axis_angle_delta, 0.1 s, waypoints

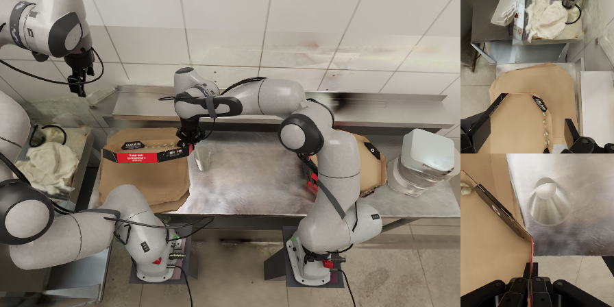R 385 195 272, -37 -2 -93, 2 -100 2, 4. L 410 509 619, 1 26 -97, 100 -3 0, 88. Camera -179 39 1284, 47 -1 -88, 2 -100 2

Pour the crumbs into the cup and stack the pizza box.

right position: -3.6 -6.0 1.1; rotation: 0.62 0.64 -0.45 14.6; gripper: 0.0
left position: 0.0 0.0 0.0; rotation: 0.17 0.92 0.36 0.2; gripper: 8.8
